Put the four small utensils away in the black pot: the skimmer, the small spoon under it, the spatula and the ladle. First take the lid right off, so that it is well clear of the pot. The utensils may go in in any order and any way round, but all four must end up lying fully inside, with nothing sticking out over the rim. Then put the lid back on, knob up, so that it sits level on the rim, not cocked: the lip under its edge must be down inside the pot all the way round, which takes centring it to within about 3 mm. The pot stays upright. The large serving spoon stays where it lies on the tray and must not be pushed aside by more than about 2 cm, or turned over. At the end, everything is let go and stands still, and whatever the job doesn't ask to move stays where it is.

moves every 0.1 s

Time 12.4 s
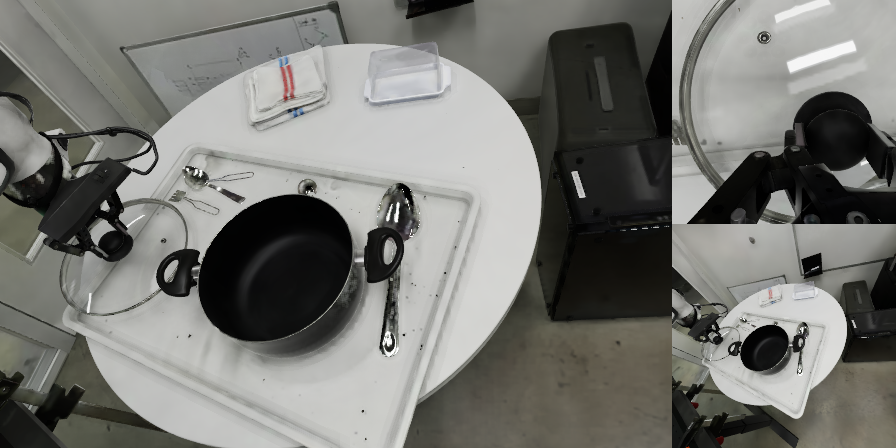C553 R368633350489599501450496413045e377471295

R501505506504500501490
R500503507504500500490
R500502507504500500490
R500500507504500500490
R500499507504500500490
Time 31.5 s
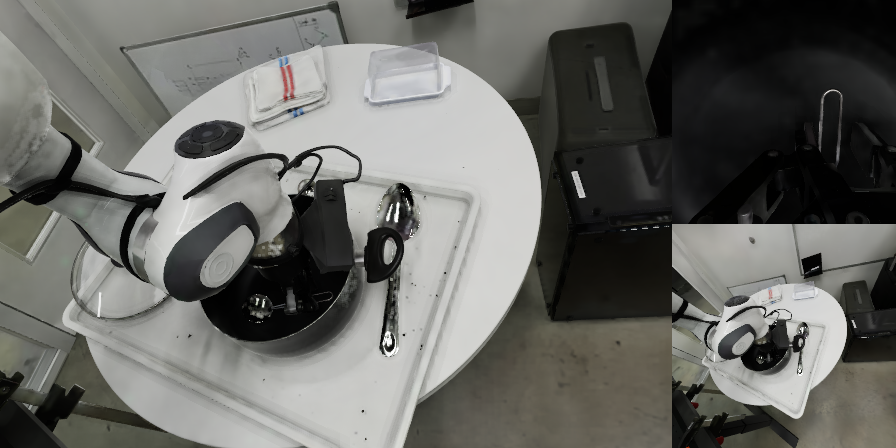C553 R455650321499600498510498400032e423488279

R500495503502496499500
R499495503502496499500
R499495502502496499500
R498495501
R498496499
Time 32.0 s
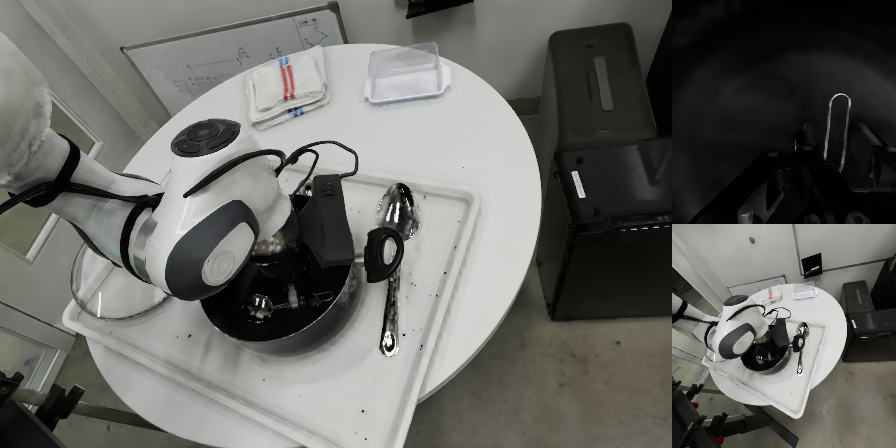C553 R456650323500600499513499401032e423488279

R497496498
R497496497
R497496498
R498496499
R499496500
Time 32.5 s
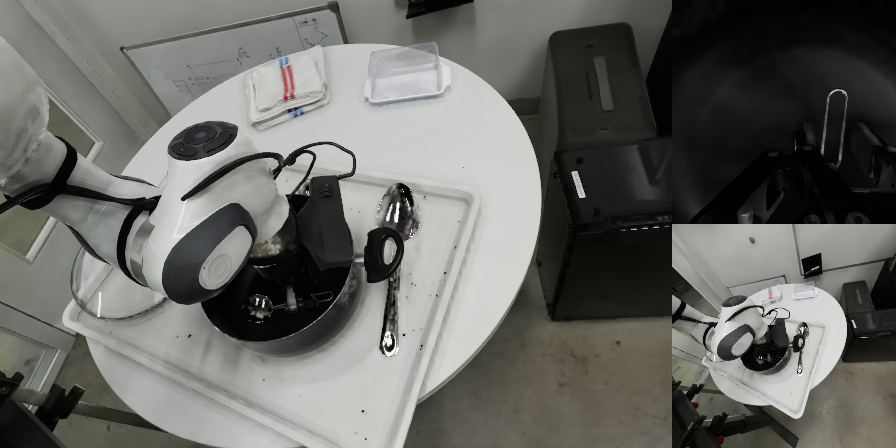C553 R455650322500600500514500401032e423488279

R500498500
hold
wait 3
R499491502
R497482503
R493469509499503500500
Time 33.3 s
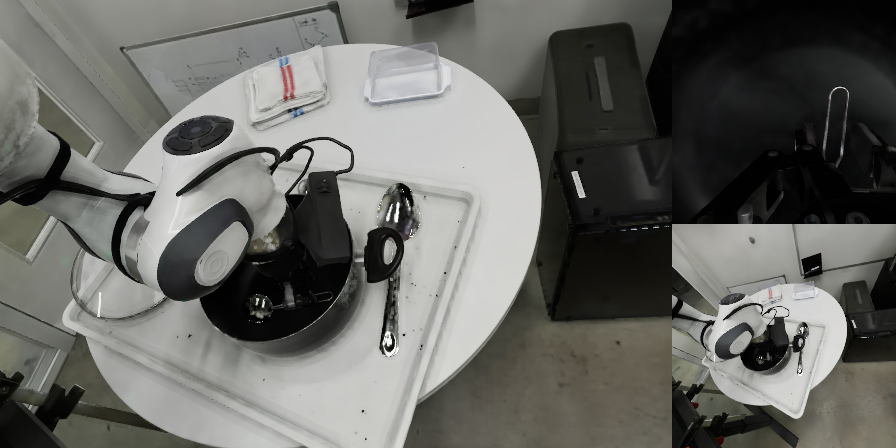C553 R455647323500600501514501401032e423485278

R489460513499505500500
R483456517498508501500
R479455519498511501500
R475458522498513501500
R473461524498515501500
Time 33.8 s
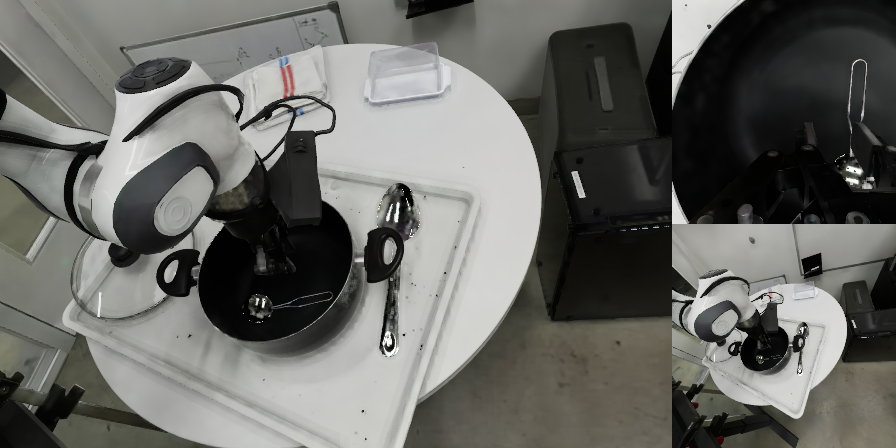C553 R451633331500600502507502400032e417475277

R471465526497517501500
R471468528497518501500
R470473531498519501500
R469477533498519501500
R469484534498519501500
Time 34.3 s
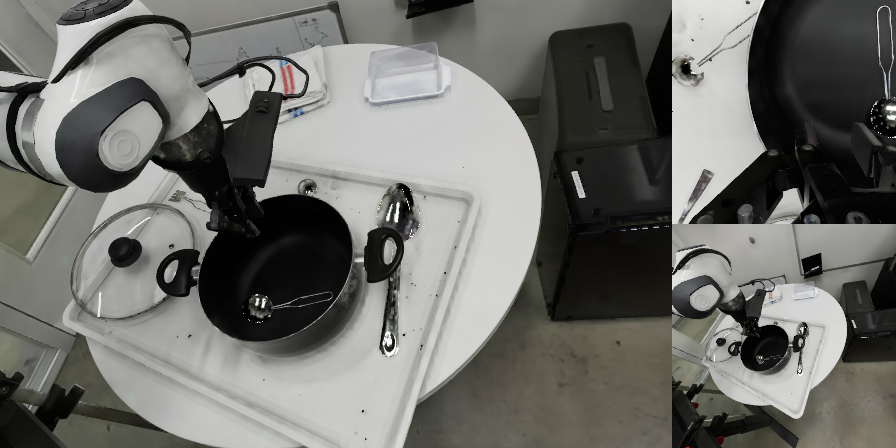C553 R440622342500600501489501401032e408468279

R469489536498520501500
R470495539498520501500
R472499541498520500500
R473505542498519500500
R474510543498519500500
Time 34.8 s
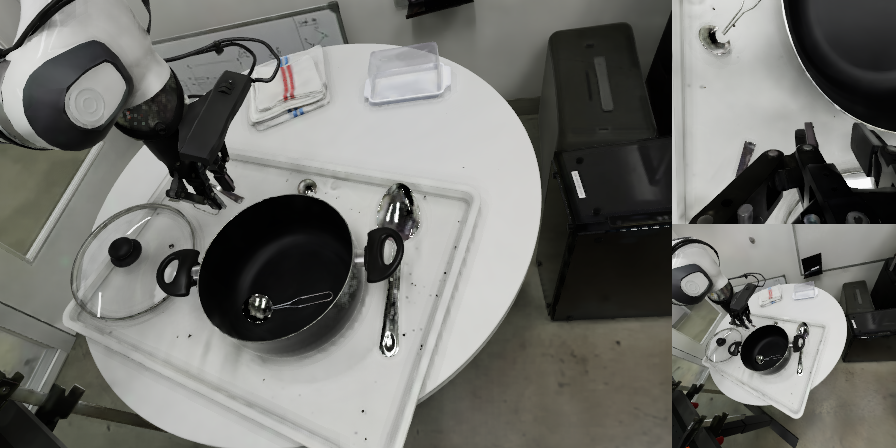C553 R427619355500600501470501405032e400468284

R474516544499519501500
R475521545499518501500
R476524545498517500500
R476526545498516500500
R475528545498515500500
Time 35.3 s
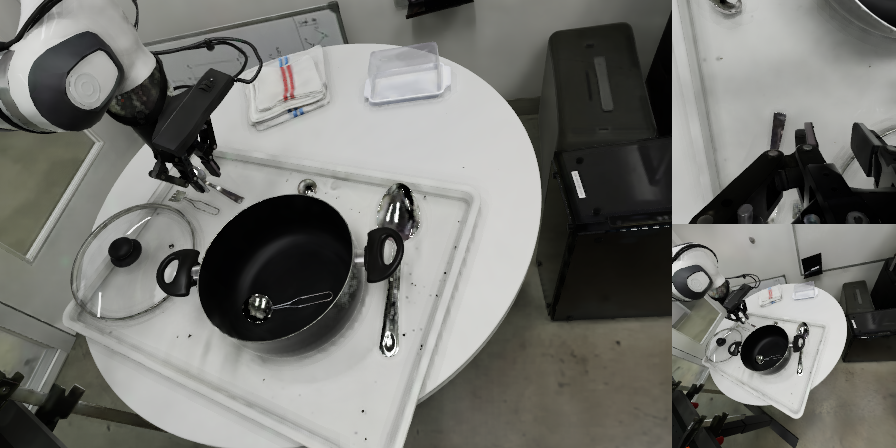C553 R417623368500600501454501411032e394474292

R475530545499514500500
R476533544499511500500
R477536543498509500500
R480539539498506500500
R484540535499505500500
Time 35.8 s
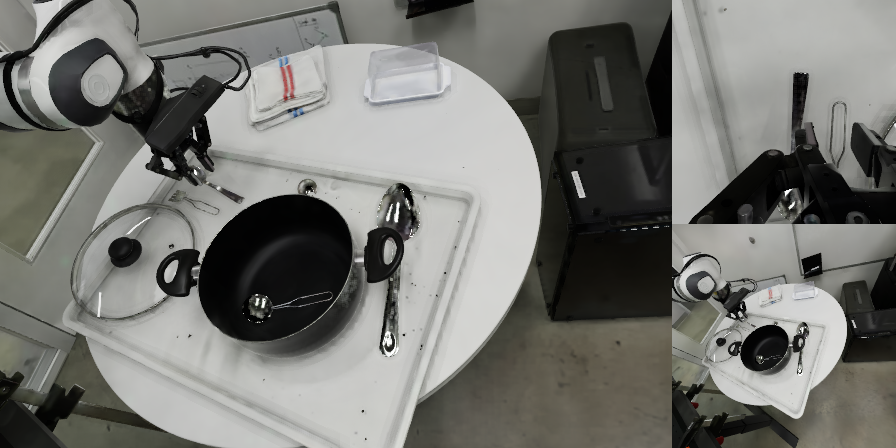C553 R408630379500600500447500415032e390484298

R488537529499504500500
R491534523499504500500
R494530519499504500500
R495526517499504500500
R495522514499504500500
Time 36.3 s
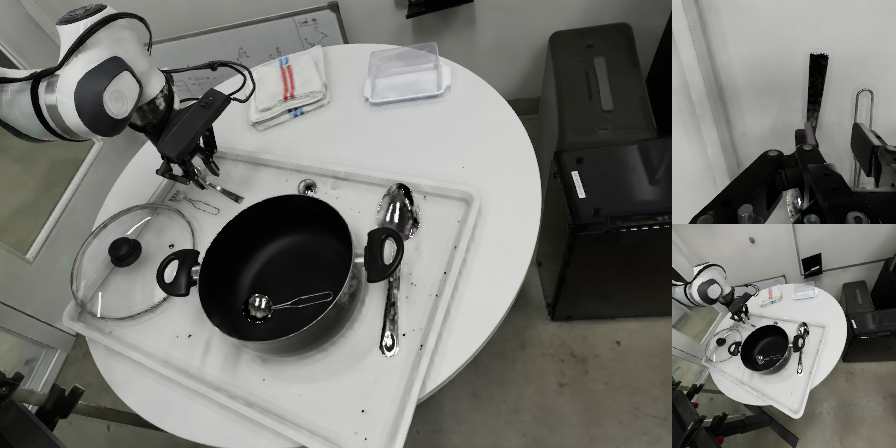C553 R404640385500600501446500416032e389494302

R495520512498504500500
R495518511498503500500
R495518510498503500500
R495518510499503500500
R495516508499503500500
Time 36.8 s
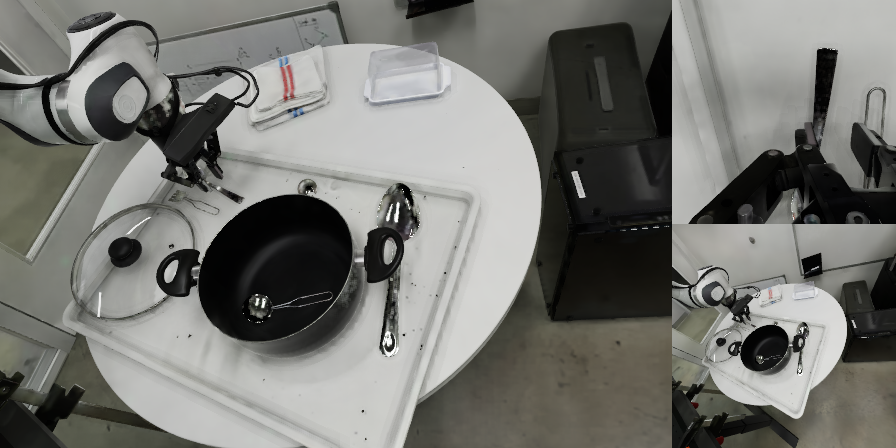C553 R404644387499600500446500416032e388499304

R496515508499503500500
R496513507499503500500
R496511507499503499500
R496509507499503499500
R496508507499503499500
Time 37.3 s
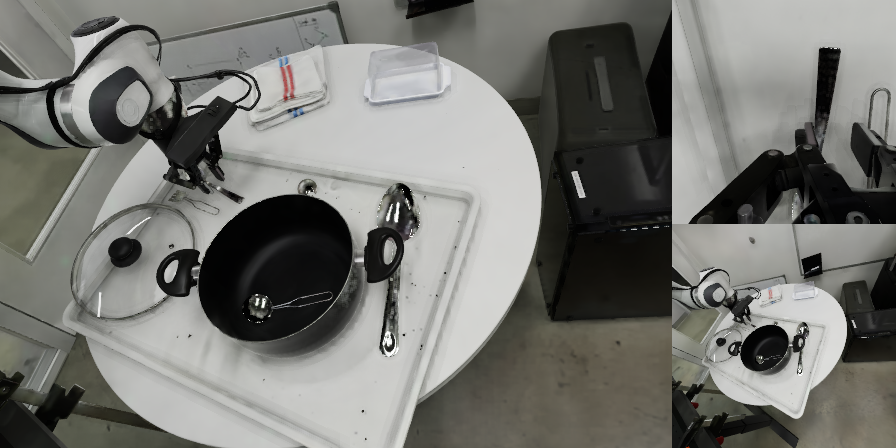C553 R404645387499600500446500416032e388501304

R496508506499503500500
R497508506499503500500
R497508505499503500500
R498506504
R499504503
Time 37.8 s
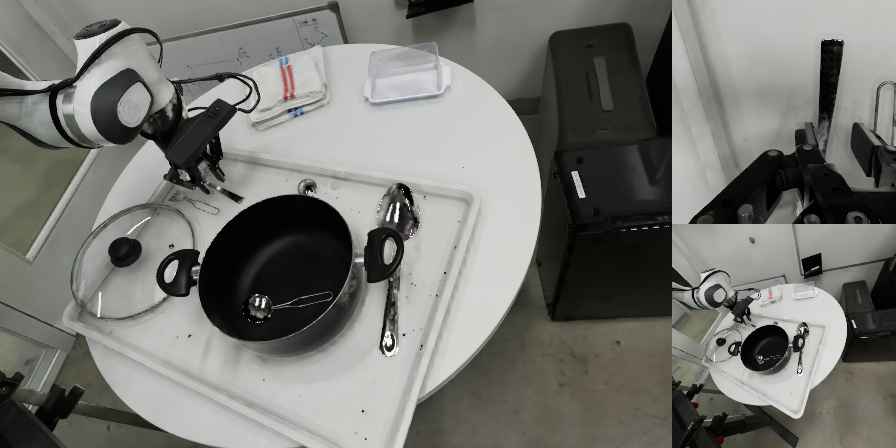C553 R403648388500600499444499417032e387503305

hold
hold
R502498499
R501498498
R500498498
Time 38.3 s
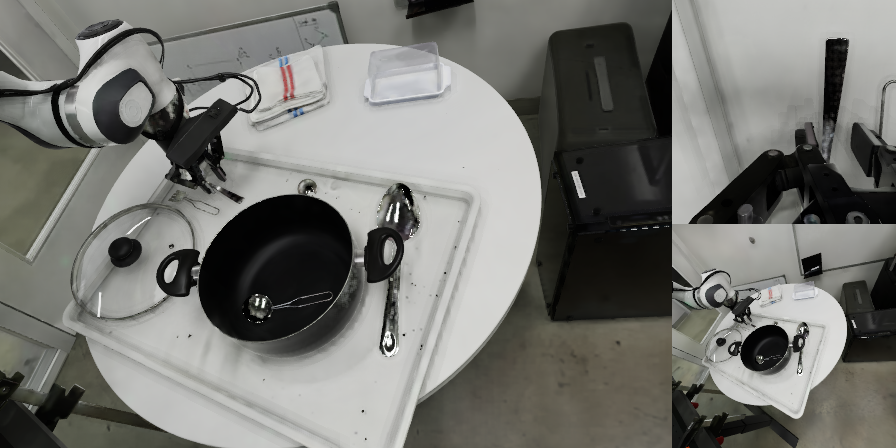C553 R403648389500600499443499418032e386504305

R499498498
R499498498
R499498498
R499498498
R499498498
R499498498
R499498498
R499498498
R499498498
R499498498
R499498499
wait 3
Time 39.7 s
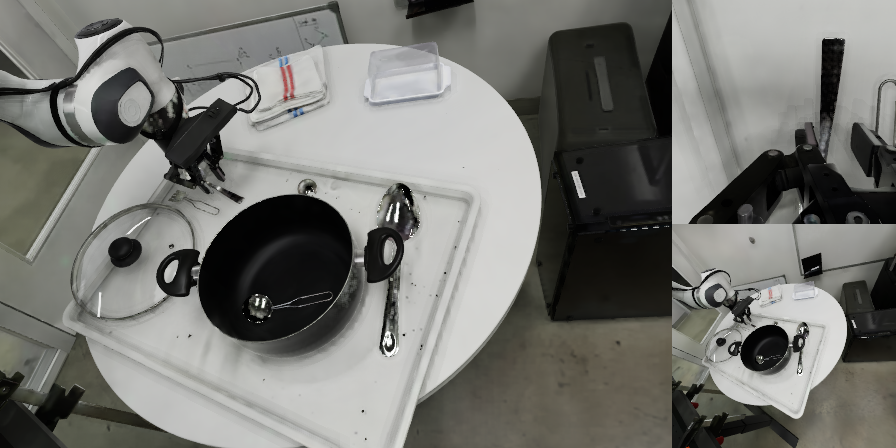C553 R403647388499600499443499418032e386503305

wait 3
R501504502500501499500
R501507503500502499500
R501509503
R501512504
R501513504
R501515504
R501514505
R501514506
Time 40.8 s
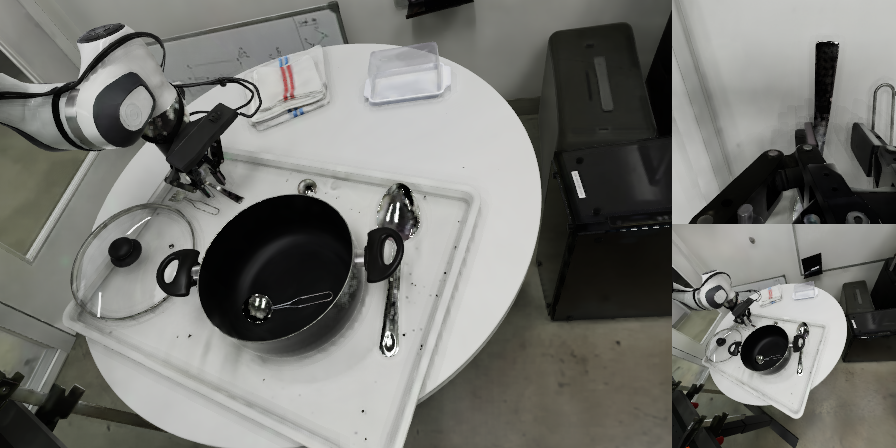C553 R402649387499600498443498418032e386504305

R502513507
R502512508502502499500
R502511508502502499500
R502510509502502499500
R502509510502502499500
R502509510502502499500
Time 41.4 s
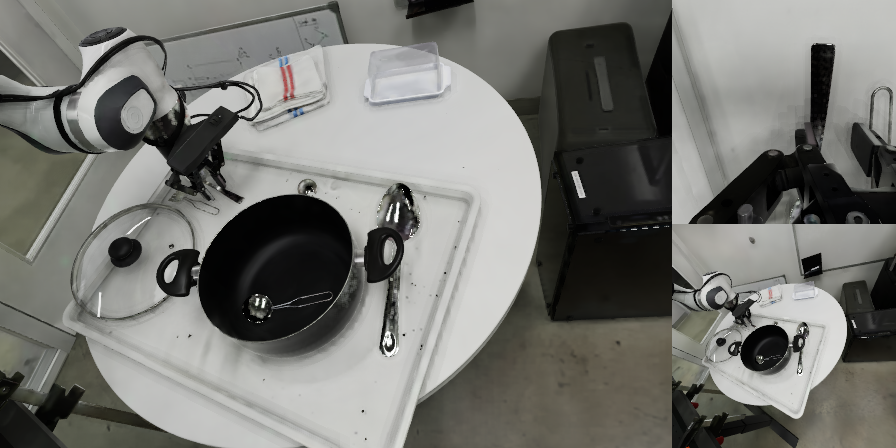C553 R402650386499600498443498418032e387505305

R502509510502502499500
R502509509502502499500
R501507507
R501504505
R500502503
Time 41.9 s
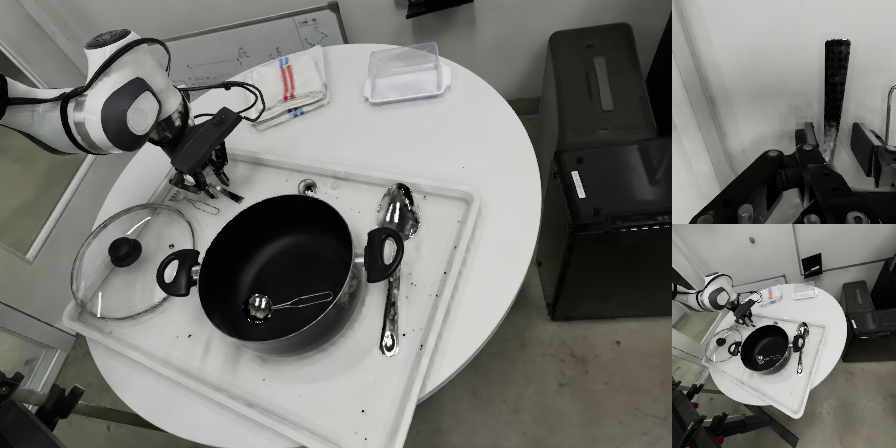C553 R403652389499600499442499419032e387507305

R500502501
R499502499
R499502498
R499502498
R499502498
R499502498500500499468
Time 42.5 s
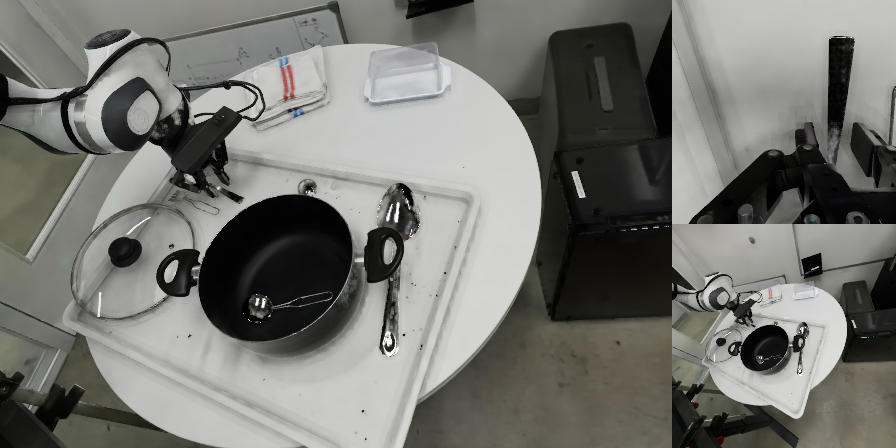C553 R403652389499600500442500419031e386508305

R500502498500500499468
R499502497500500500470
R501503496500500500481
R502500495500500500491
R502500495500500500492
R502500495500500500492
R502500495
R502500495
R502500495
R502500495
R503492495
R503484494
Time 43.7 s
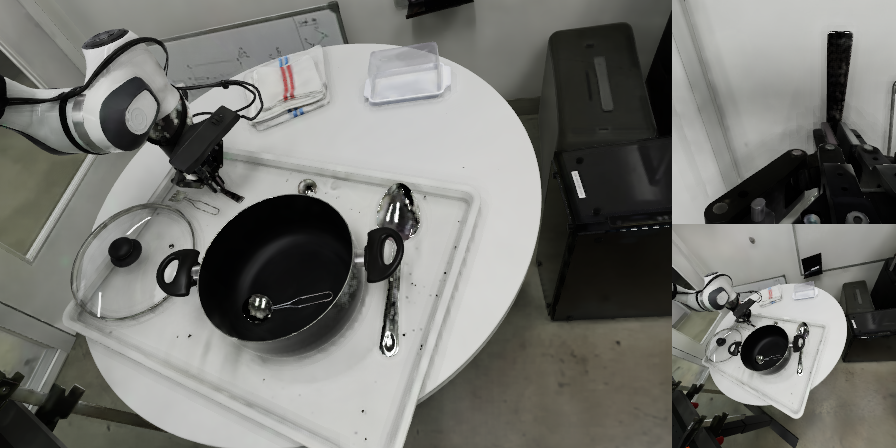C553 R402652390500600500442500419008e386507305

R507471489
R510457484
R515447477
R518441470
R520441463
